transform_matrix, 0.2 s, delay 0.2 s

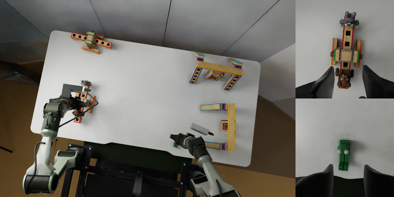R 167 -211 99, 1 9 -100, -17 -98 -9, 38. L 264 335 194, 27 4 -96, 7 -100 -2, 41. Camera 210 -23 1295, 11 2 -99, 18 -98 0
right matrix: 0.986 -0.167 0.005 0.167 -0.167 -0.982 0.087 -0.211 -0.009 -0.086 -0.996 0.099; gripper: 0.038
left matrix: 0.961 0.069 0.267 0.264 0.061 -0.997 0.040 0.335 0.269 -0.023 -0.963 0.194; gripper: 0.041

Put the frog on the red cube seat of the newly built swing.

right matrix: 0.976 -0.191 -0.103 0.142 -0.187 -0.981 0.046 -0.194 -0.110 -0.026 -0.994 0.066; gripper: 0.037
left matrix: 0.911 0.135 0.390 0.229 0.112 -0.990 0.081 0.339 0.397 -0.031 -0.917 0.217; gripper: 0.042
